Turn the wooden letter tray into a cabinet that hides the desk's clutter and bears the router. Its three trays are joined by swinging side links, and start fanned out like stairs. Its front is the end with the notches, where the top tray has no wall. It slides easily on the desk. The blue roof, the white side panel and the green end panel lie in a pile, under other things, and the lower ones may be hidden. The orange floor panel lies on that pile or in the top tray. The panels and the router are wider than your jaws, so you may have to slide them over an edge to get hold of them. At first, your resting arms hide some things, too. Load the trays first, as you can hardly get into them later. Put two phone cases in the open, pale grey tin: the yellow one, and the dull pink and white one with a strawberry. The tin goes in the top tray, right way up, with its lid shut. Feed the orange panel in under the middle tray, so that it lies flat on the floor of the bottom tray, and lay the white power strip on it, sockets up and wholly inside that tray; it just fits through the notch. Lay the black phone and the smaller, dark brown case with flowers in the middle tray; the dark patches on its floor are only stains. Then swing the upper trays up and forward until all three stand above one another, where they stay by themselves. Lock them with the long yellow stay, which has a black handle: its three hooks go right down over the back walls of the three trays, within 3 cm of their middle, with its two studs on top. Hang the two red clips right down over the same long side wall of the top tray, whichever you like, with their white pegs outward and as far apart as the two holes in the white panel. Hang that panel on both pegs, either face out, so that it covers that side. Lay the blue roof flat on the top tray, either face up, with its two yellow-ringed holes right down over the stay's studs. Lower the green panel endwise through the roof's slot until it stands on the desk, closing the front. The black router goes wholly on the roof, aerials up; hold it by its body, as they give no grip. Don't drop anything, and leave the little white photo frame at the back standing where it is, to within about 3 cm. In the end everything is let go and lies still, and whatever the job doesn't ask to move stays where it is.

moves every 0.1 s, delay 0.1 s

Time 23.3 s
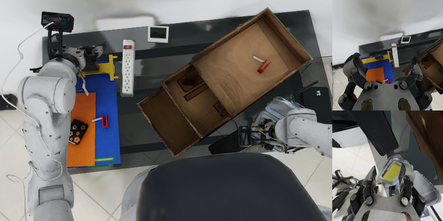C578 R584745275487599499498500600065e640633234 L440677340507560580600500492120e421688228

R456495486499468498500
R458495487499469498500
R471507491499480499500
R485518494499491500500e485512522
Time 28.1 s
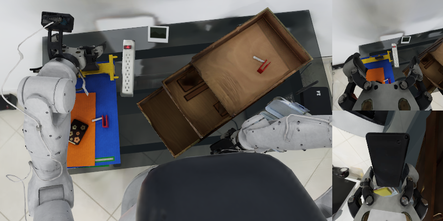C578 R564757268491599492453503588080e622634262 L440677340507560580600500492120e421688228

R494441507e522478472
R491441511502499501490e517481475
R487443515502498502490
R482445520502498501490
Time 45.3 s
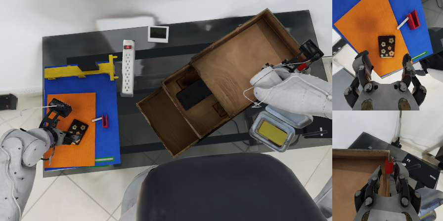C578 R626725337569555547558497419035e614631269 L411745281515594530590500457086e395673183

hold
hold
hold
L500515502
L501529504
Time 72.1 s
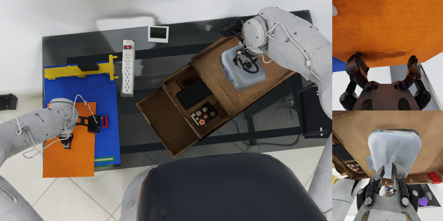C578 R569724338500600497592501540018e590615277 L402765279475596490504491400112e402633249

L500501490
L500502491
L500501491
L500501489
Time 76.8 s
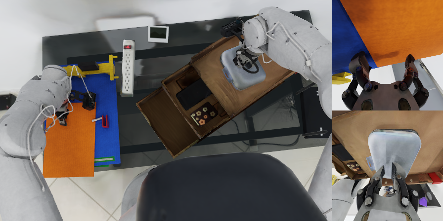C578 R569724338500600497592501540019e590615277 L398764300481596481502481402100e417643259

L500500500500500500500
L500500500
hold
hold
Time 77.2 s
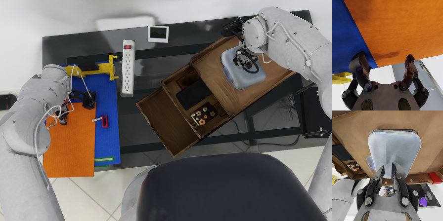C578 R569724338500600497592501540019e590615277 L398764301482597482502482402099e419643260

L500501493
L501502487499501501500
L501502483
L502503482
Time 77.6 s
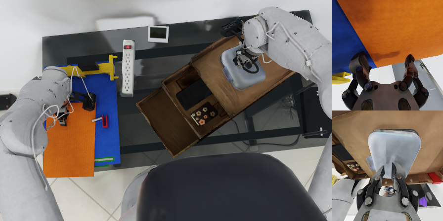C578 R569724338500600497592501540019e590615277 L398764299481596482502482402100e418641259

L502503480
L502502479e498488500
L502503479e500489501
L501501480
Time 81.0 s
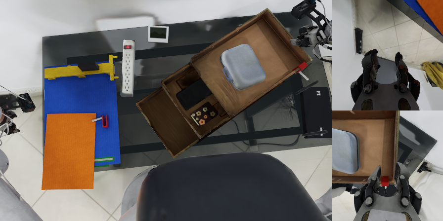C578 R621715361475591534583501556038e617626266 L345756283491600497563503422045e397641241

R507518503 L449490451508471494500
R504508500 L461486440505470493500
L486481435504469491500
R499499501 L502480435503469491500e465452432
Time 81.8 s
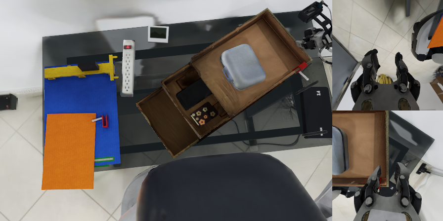C578 R623720361473590536583502556038e617633267 L336746236505600506600496496045e381632193

L538495480516467494500
L536498481516469495500
L537504480517471494500
L538507483519472493500e541510448
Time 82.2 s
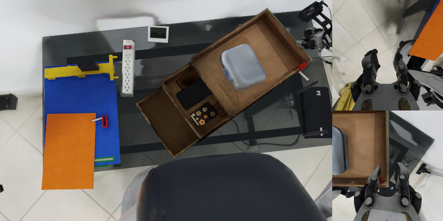C578 R623720361473590536583502556038e617633267 L350745227503596529591485540044e393641158

L540510486521474490500e543513455
L543513486521476489500
L545515488523477486500
L547514493524479485500
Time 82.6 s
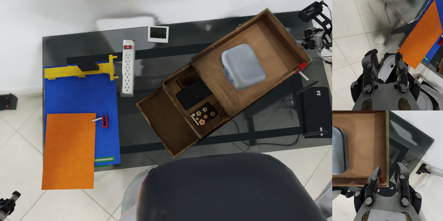C578 R623720361473589536583502556038e617633267 L367749222499580560564455562044e414648140

L547515494524481483500
L547516494524482481500
L547516493523482480500
Re503505498 L549516494522483479500
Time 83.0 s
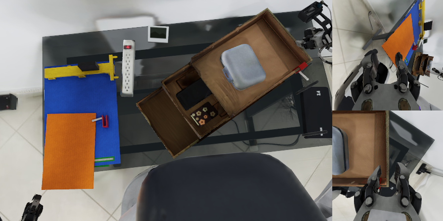C578 R623720361473589536583502556038e617633267 L384753221497558582538425554044e430658135

Re503505498 L550516496522485477500
L551517497522486476500
R501501499 L535515504514490484500
R502502499 L521514512507495491500e520523512
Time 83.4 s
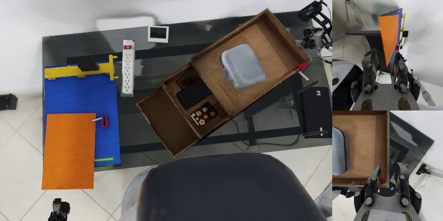C578 R622719362473589536582502557038e618634267 L402758219492532594503405532044e442668137

L506504512504498497500e513515508
L500501506
L498499501
hold
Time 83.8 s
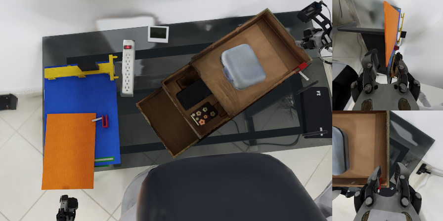C578 R622720361473589536582502557038e618634267 L405760222491528596497404528044e446673140

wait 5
L498503511
L497507521
L497507526
L498506523
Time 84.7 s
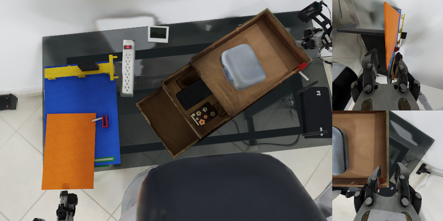C578 R623720361473589536582502557038e618634267 L404761227490528596497404528044e446676141

L499505519e506513511
L499504515e508512510
L498502508
L499501502
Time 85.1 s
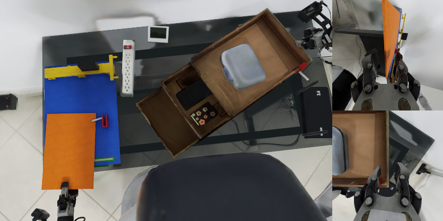C578 R623720361473589536582502557038e618634267 L403763235490527596497404527044e447680145

hold
hold
L501501500500500500460
L501500500500500500460
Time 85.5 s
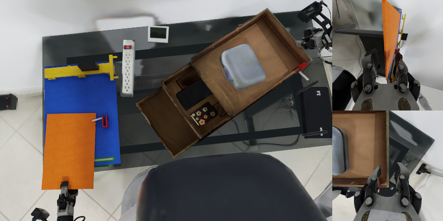C578 R623720361473589536582502557038e618634267 L403763234490528596497404527038e447680145

L500500500500500500468
L500500500500500500488
L500501499500500500492
L500501499500500500492
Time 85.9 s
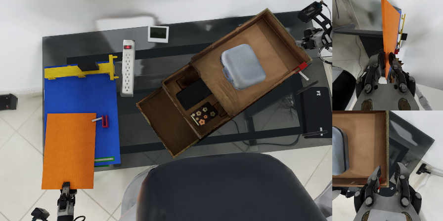C578 R623720361473589536582502557038e618634267 L404763235490527596497404527009e448680146

L500501499499500500492
hold
hold
L501502498
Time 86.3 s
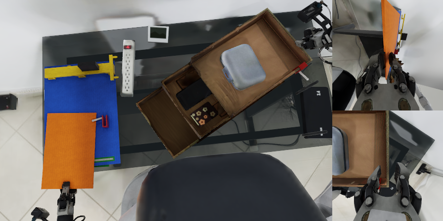C578 R623720361473589536582502557038e618634267 L403763235490527596497404527009e448681146

L501502498
L500501498
L500501499
L500501499
L500502498
L500502498
L500501499
hold
L500501498
L500501498
L500502499
L500502499
L500501499
L500501498
L500501499
L500502499
L500501499
L500501499
L500501498
L500501499
L500501499
L500501499
L496500494502499500492
L492499490505497500492
L491497490506496501492
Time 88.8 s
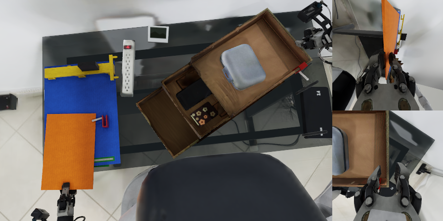C578 R623720361473589536582502557038e618634267 L402763233488524596497403524008e448681146

L492493493507497501492
L495488495508498501493e508507507
L497486496509499501494e511508508
L497481499509499501495
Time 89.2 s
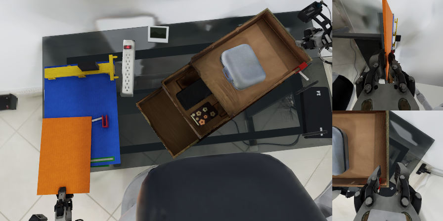C578 R623720361473589536582502557038e618634267 L401758230486513598498401513005e449682147

L497480499507500501500
L506458503502509502500
L513439506499517502500e509470472
L522430512498521503497e507467472
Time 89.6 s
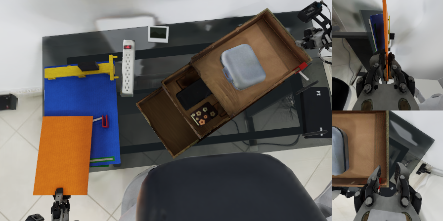C578 R623720361473589536582502557038e618634267 L403747231493509599499400509004e450679144

L529434517498521504497
L541442522498523504497
L548449525498523503497
L556459530498523502497
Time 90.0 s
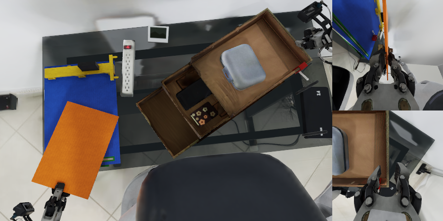C578 R623720361473589536582502557038e618634267 L418721240526515595507401514004e449667135

L561466532498523502497
L562483533498527502497
L560498532498530502497
L545526525498530502497
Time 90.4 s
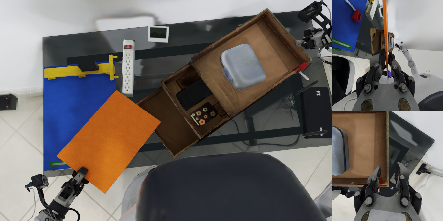C578 R623720361473589536582502557038e618634267 L443716252558522579515402516004e439668138

L531548517498528502497
L513537509498516501497
L504510506500505500497
L501498501
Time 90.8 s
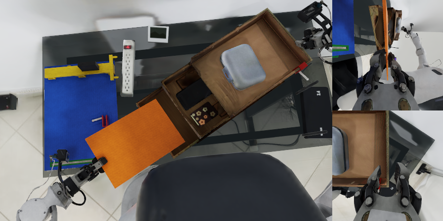C578 R623720361473589536582502557038e618634267 L451728256574525562521403514004e426677148

L501499500
hold
L501498500
L501498500
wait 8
L506510503
L511519507
L513524510499499500497
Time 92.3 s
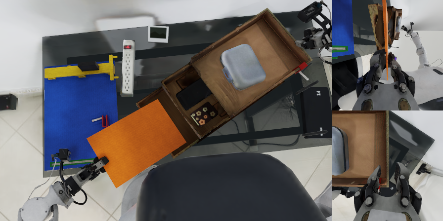C578 R623720361473589536582502557038e618634267 L452730256575525561521403513004e426678149

L513524511
L518519514
L522514516
L525510518
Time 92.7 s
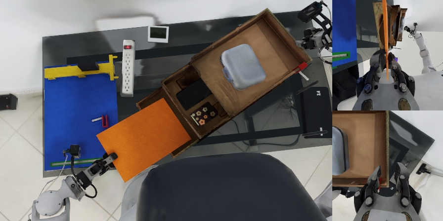C578 R623720361473589536582502557038e618634267 L459738261575525562521403514004e429683154

L526509519
L527509520501500499497
L527509519
L527509519501500498497
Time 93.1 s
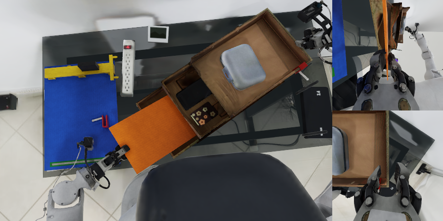C578 R623720361473589536582502557038e618634267 L469742268575525562521403514004e433689159

L527508520
L527508520501499497497
L527507520501499497497
L528508519501500497497
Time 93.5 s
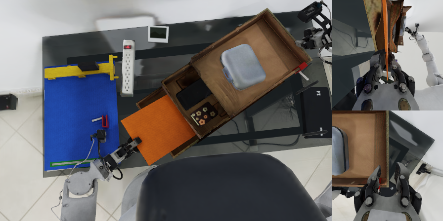C578 R623720361473589536582502557038e618634267 L479745275575522562518402512004e438693165

L527507520502500498497
L527507520502500498497
L528507520501499497497
L528507519501499497497
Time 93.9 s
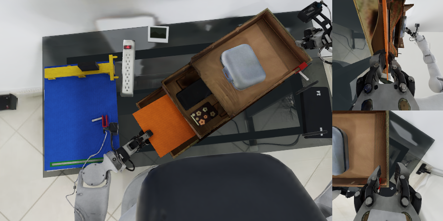C578 R623720361473589536582502557038e618634267 L491749284576518563515402510004e444698173

L528507519502500497497
L519508514502500498497
L512510510501500498497
L505508504
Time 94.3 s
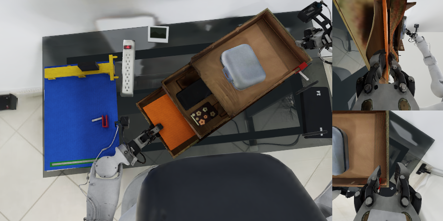C578 R623720361473589536582502557038e618634267 L499752289577514563512401508004e448700180

L502503503
hold
hold
L500501500496500505514
L499502500491500511511
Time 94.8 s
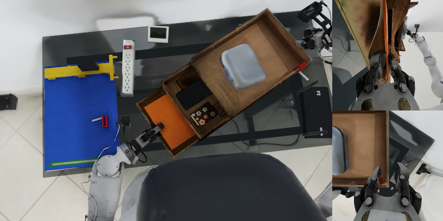C578 R623720361473589536582502557038e618634267 L499753289577516562513401509005e448700181

L497500498490500513507
L496500497491500513500
L493502495496500507500
L489502493
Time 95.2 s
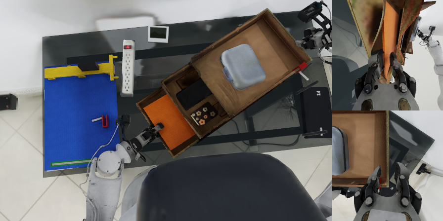C578 R623720361473589536582502557038e618634267 L498754289572536559528407522014e447699177

L485507490
L484509489
L486507488499499501500
L486506487499498501500
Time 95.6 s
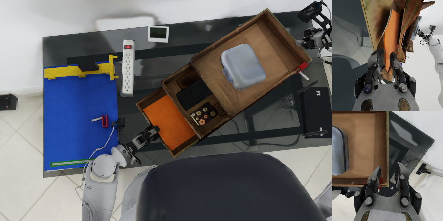C578 R623720361473589536582502557038e618634267 L493756285572536559529407522014e445698174

L487504486499497500500
L487503486500496500500
L492502492
L496501497
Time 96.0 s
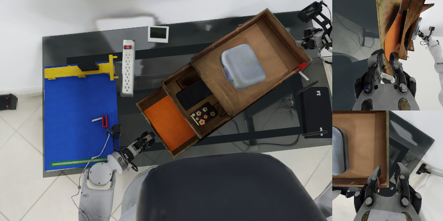C578 R623720361473589536582502557038e618634267 L489757280570536561528407523014e445697169

L498500501
L498500501
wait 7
L497481497
L494461495499501501500
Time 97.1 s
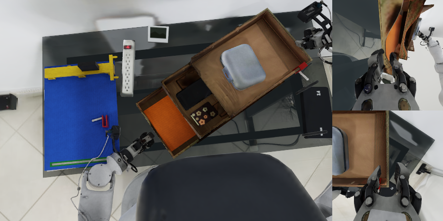C578 R623720361473589536582502557038e618634267 L488756280569537562528407524014e444696168

L492462505499503506500
L490472517499505511500
L486484536497510520500
L483490551496513526500
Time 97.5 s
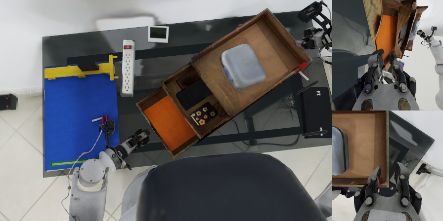C578 R623720361473589536582502557038e618634267 L484746282567548556540413527014e439695170

L482489561497514529500
L483492560496514529500
L483493559495514529500
L482493560494514529500
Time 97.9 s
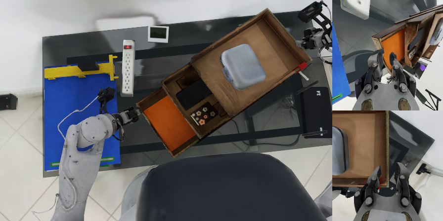C578 R623720361473589536582502557038e618634267 L475746303551577539576439523014e427697199

L481493560494514530500
L480493560495514530500
L481494558495514529500
L482494555494513528500
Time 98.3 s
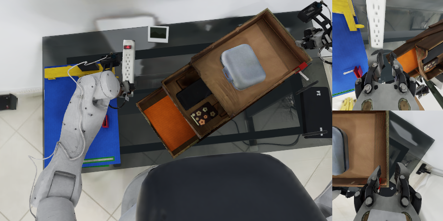C578 R623720361473589536582502557038e618634267 L465745325520595523597477509014e426686233

L489505537496508518500
L496515520498503509500
L497516504498501504500e508492509
L500505500e501495505
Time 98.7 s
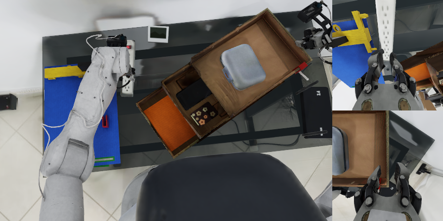C578 R623720361473589536582502557038e618634267 L461748337501598517600499500014e435675251

L498499502
L498500501
hold
hold
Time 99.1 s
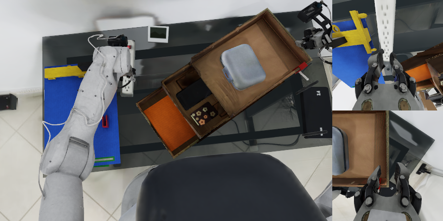C578 R623720361473589536582502557038e618634267 L461749338500599517600500500014e436674252

hold
L499510499500499500540
L498520499500499500540
L499527497499499500540
L499528497499500500527
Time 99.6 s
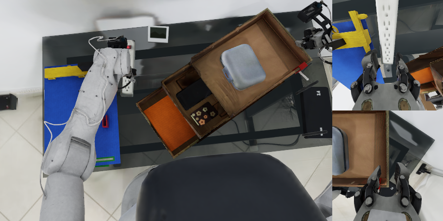C578 R623720361473589536582502557038e618634267 L460755338500598518600500501056e438675252

L500526499499500500516
L500526499499499500506
L500520499
L501515500
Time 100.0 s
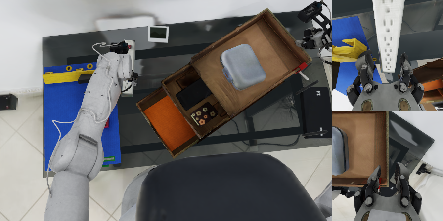C578 R623720361473589536582502557038e618634267 L459763339499598518600500501072e442675253

L500512497
L499507496
L498504496
L498504496
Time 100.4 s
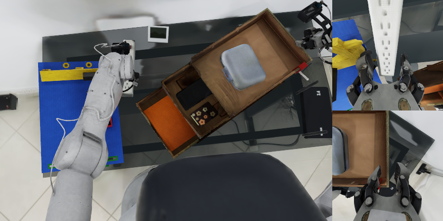C578 R623720361473589536582502557038e618634267 L460765339500598518600500500072e445674254

L498504496
L498504496
L498504496
L498504496
L498504496499500500460
L498504496499500500460
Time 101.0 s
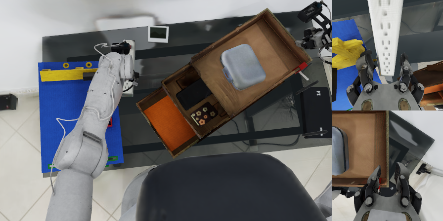C578 R623720361473589536582502557038e618634267 L460765339500598518600500500066e445674254

L499504496499500500460
L500504496499500500460
L500504496499500500460
L500504496499500500460
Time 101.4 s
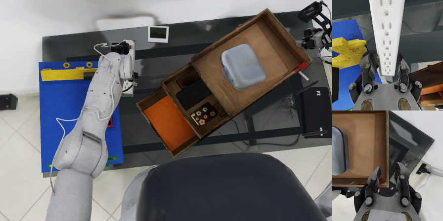C578 R623720361473589536582502557039e618634267 L460765339500598518600500500055e444674254

L500504496
L500504496
L500504496
L500504496
L500504496
L500504496
L499504496
L499504496
L504501496
L509497497
L513495498
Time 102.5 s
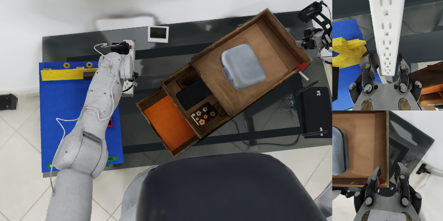C578 R623720361473589536582502557039e618634267 L460765339500598518600500501055e445674254

L514493499
L511489500
L509485502
L505481502
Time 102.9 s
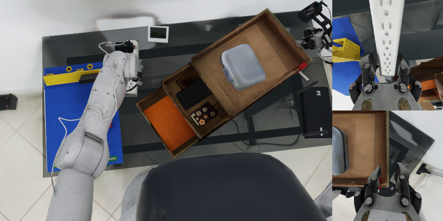C578 R623720361473589536582502557039e618634267 L465761339500599517600500501055e444674254

L502479501
L501474501
L501471500500500500490
L489471489500506500490
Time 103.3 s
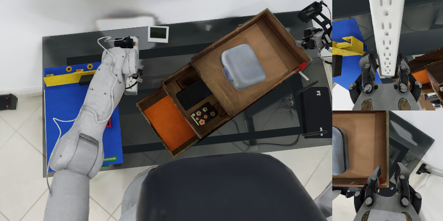C578 R623720361473589536582502557039e618634267 L465753338500599516600500501055e440674253

L478472478500513500490
L472480458500520501490
L476485444499524501490
L487489433498525501490
